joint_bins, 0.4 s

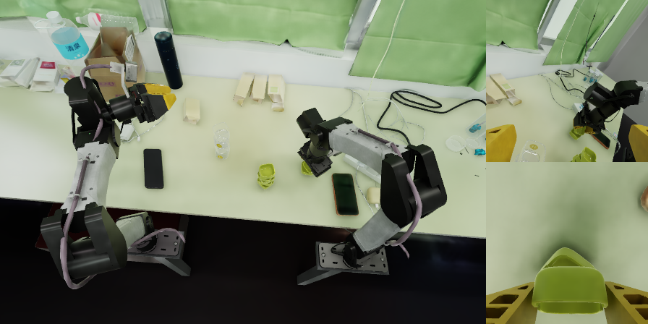R joints 27 96 61 -50 9 82, 284 -193 49, 16 -9 -98, -81 -58 -7, 44. L joints 18 63 45 18 78 -32, 297 233 334, 49 -87 0, -74 -42 52, 79. Camera -161 25 852, 48 1 -88, 7 -100 2

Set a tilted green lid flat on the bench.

113 125 120 105 87 91 88 128 128 128 128 128 128 213
